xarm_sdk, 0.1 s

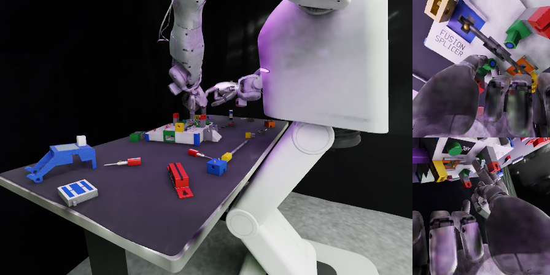R 424 -81 144, 33 70 -63, -94 18 -29, 25, tips -38 -78 198, -35 -109 197, -18 -75 99, 1 -78 90, 19 -87 80. L 442 19 72, 22 13 -97, 9 -99 -12, 15, tips -40 84 194, -40 108 195, -17 75 101, 3 76 93, 21 82 84. Camera -30 775 243, 47 -85 -26, -88 -48 0
right.set_servo_cartesian([423.9, -81.0, 144.2, -155.5, 46.0, -82.9])
right.set_gripper_position(227)
right.move_thumb(-38.2, -77.9, 198.2)
right.move_index(-35.0, -108.8, 196.6)
right.move_middle(-17.5, -74.6, 98.9)
right.move_ring(1.1, -78.3, 90.5)
right.move_little(19.4, -86.6, 80.0)
left.set_servo_cartesian([442.0, 18.9, 72.3, -173.2, -13.3, 3.9])
left.set_gripper_position(131)
left.move_thumb(-40.1, 84.4, 193.6)
left.move_index(-39.8, 107.6, 194.7)
left.move_middle(-16.6, 74.8, 100.8)
left.move_ring(2.7, 75.8, 92.8)
left.move_little(20.6, 82.5, 84.2)

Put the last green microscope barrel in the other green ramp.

right.set_servo_cartesian([423.9, -81.1, 144.2, -155.5, 46.0, -82.9])
right.set_gripper_position(245)
right.move_thumb(-38.2, -78.0, 198.1)
right.move_index(-34.9, -108.6, 196.5)
left.set_servo_cartesian([440.0, 18.7, 70.6, -173.3, -13.3, 3.9])
left.set_gripper_position(0)
left.move_thumb(-40.1, 84.2, 193.7)
left.move_index(-39.8, 107.7, 194.7)
